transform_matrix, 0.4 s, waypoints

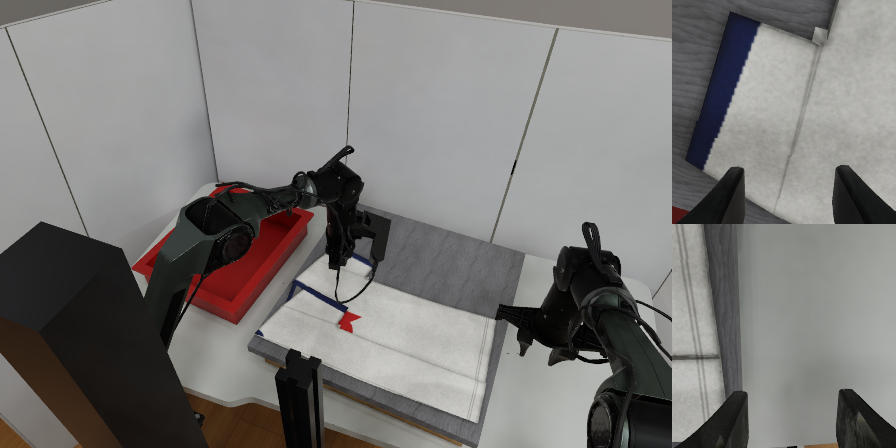R 270 -278 203, 8 0 -100, -10 -99 -1, 37. L 428 111 140, 16 3 -99, -98 -11 -16, 38. Camera -248 -110 899, 68 24 -69, 33 -94 0
right matrix: 0.992 -0.100 0.083 0.270 -0.100 -0.995 -0.001 -0.278 0.083 -0.007 -0.997 0.203; gripper: 0.037
left matrix: 0.112 -0.980 0.162 0.428 -0.994 -0.109 0.030 0.111 -0.011 -0.164 -0.986 0.140; gripper: 0.038

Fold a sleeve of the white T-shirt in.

right matrix: 0.989 -0.089 0.118 0.284 -0.089 -0.996 -0.011 -0.295 0.119 0.001 -0.993 0.206; gripper: 0.038
left matrix: -0.118 -0.968 0.222 0.459 -0.993 0.118 -0.012 0.093 -0.014 -0.222 -0.975 0.142
